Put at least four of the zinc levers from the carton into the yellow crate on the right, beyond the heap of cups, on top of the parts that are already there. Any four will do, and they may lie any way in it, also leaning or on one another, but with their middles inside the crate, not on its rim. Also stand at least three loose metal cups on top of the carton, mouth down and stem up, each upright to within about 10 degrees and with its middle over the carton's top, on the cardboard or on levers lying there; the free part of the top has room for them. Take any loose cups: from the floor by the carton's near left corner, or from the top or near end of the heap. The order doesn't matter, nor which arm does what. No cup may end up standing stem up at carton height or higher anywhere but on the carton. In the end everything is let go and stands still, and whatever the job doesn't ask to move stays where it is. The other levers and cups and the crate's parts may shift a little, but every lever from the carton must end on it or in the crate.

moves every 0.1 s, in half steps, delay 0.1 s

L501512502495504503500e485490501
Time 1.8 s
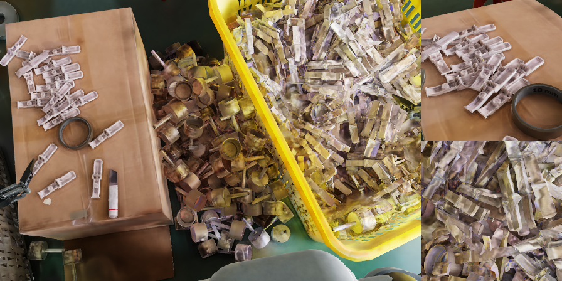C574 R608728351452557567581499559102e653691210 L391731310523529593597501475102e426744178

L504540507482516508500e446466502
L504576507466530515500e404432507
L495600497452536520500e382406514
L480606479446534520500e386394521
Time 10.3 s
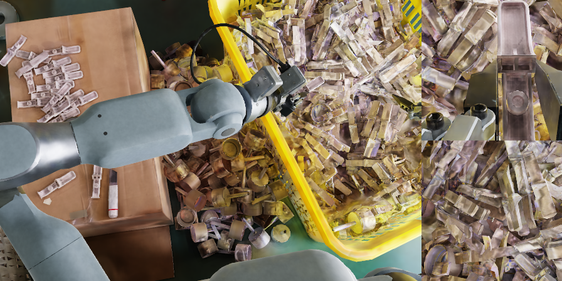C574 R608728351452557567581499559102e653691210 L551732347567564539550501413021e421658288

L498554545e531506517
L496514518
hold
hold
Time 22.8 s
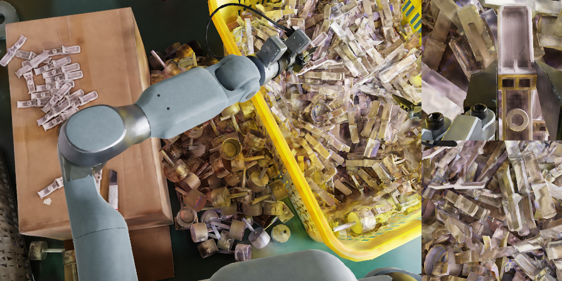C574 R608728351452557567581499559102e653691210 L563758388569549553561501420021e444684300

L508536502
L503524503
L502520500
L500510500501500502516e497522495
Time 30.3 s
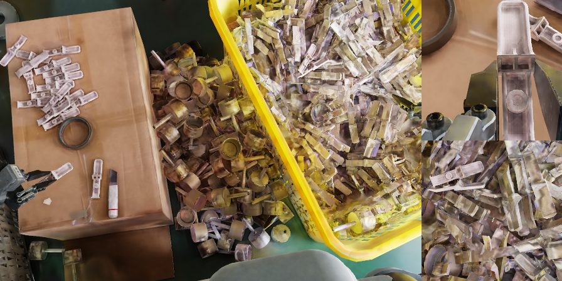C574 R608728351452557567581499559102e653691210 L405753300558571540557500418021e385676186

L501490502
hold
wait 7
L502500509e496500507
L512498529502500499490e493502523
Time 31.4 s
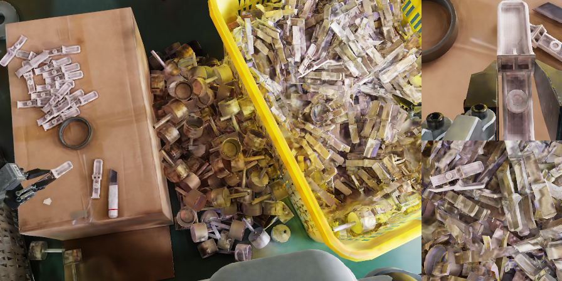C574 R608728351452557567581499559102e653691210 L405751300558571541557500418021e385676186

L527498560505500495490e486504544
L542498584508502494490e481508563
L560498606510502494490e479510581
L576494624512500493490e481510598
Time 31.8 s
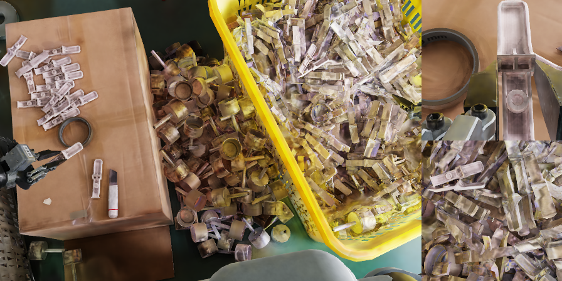C574 R608728351452557567581499559102e653691210 L412749314560567544557503418021e382677196

L596492635512500491490e486512614
L613494641510500490490e493514630
L633494644509500490490e502514642
L652494642509500490490e515514649
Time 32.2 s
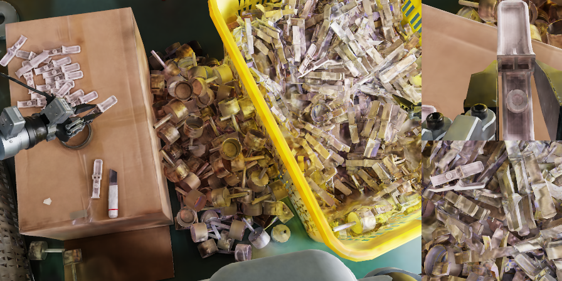C574 R608728351452557567581499559102e653691210 L433747343565558550557506418021e380679220

L668496633507500489490e530514655
L681498622504500491490e545514652
L687500607502500492490e560514647
L697504589502498492490e572514640
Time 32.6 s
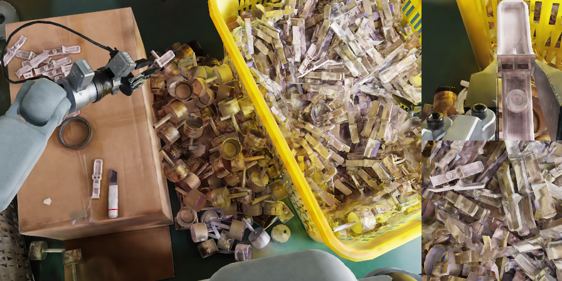C574 R608728351452557567581499559102e653691210 L469745371568550553559506419021e387682250

L697510570499498494490e583512630
L697514545497500495490e593510620
L688514531e597510604
L675516516496498499490e598508590
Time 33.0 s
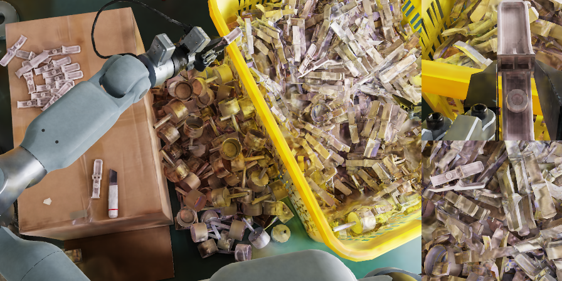C574 R608728351452557567581499559102e653691210 L510746384570547554560503420021e404684276

L663514505e597506576
L645516492498500501490e590506562
L620516487497500503490e579504547
L593514487e566502536
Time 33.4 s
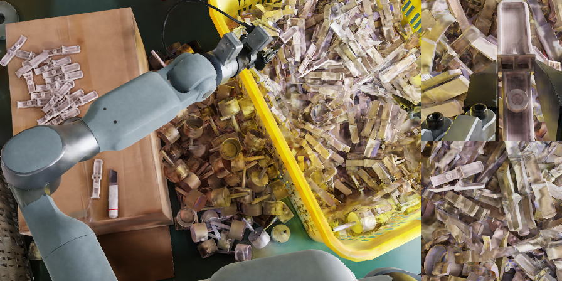C574 R608728351452557567581499559102e653691210 L543748384570548554560501420021e423685291

L568512489e550502524
L538508494e530502513
L512504501e511502505
L499504504
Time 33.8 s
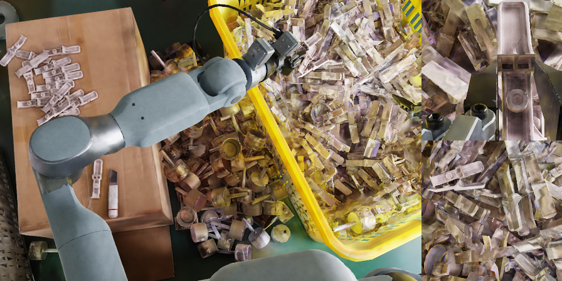C574 R608728351452557567581499559102e653691210 L556749382569549553560501420021e432686296

L498504501
L498504501
L498504500
hold
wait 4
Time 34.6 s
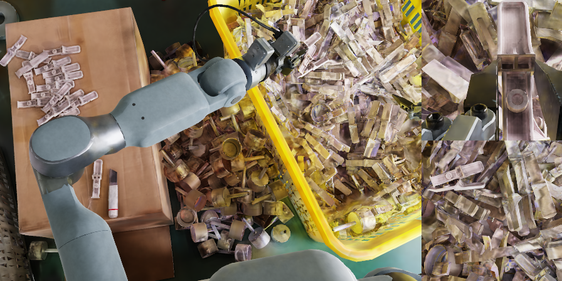C574 R608728351452557567581499559102e653691210 L555750382569549553561501420021e432686296

L507512506498500501490
L512524511
L515536514
L517542516
L515544514
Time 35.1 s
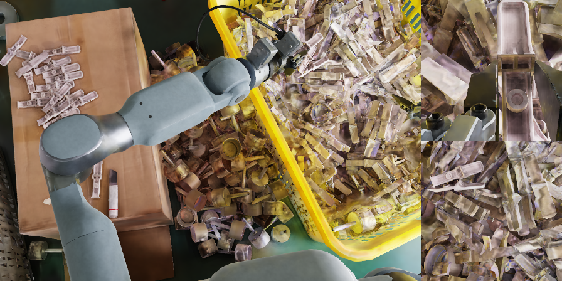C574 R608728351452557567581499559102e653691210 L558754384569550553561501420021e436688297

L512542511
L506538508
L505532503e511532496
L504522501e505530495
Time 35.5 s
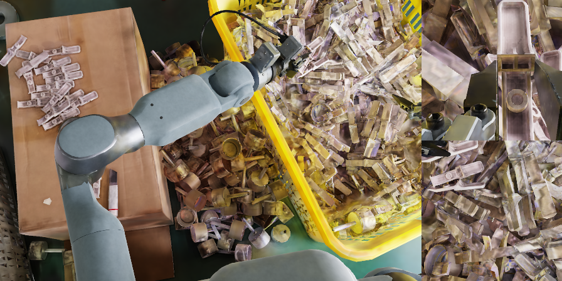C574 R608728351452557567581499559102e653691210 L560762386569550553561501420021e440693298

L504514501
L504504501498500500516
L502498500498500500516
L502496500500500500513
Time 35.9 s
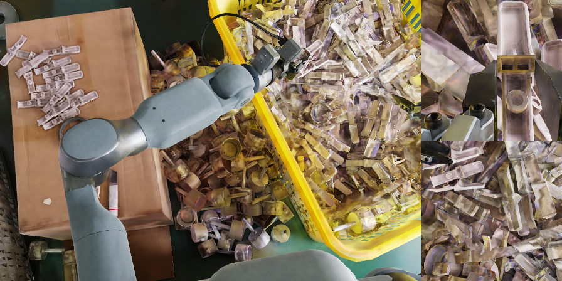C574 R608728351452557567581499559102e653691210 L560765386568550553561500421027e441696298

hold
hold
hold
hold
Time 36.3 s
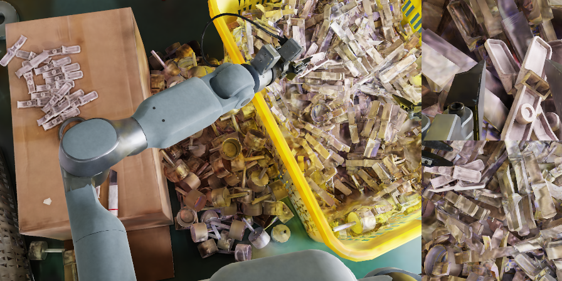C574 R608728351452557567581499559102e653691210 L560765386568550553561500421035e441696298

L496476499
L491454496
L478426491500500498532
L469416483500500498532
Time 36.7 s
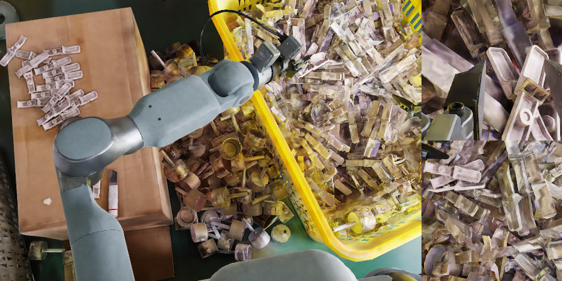C574 R608728351452557567581499559102e653691210 L559759385568551552561500421040e438693297

L475432484502500500522
L486452482502500500506
L495480487e485500493
L497492497e493508496
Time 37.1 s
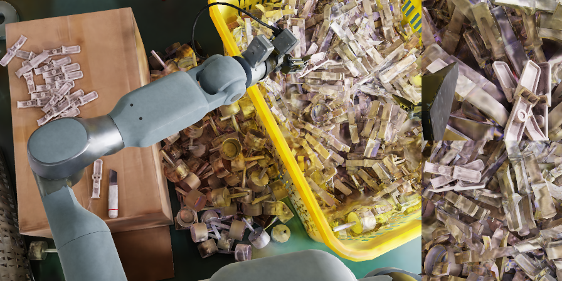C574 R608728351452557567581499559102e653691210 L554748382568550553561501421067e431687295

hold
hold
hold
L498504500
hold
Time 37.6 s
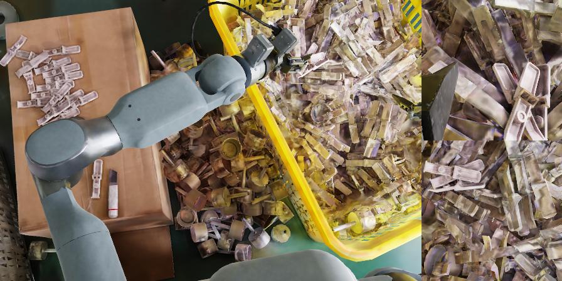C574 R608728351452557567581499559102e653691210 L554747382568550553561501421067e430688295

hold
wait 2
L494502499e498494500
L479506495499500506500e490476498
L451510491497498514500e481450496
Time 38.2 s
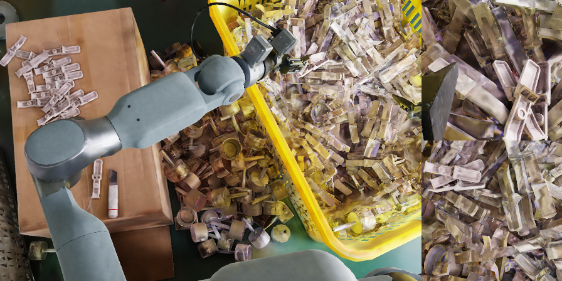C574 R608728351452557567581499559102e653691210 L553748382568551553561501421067e429686295

L423510488497496522500e472426489
L390514487496492528500e463406481
L359518480493488531500e458390470
L323518474492482535500e453378456
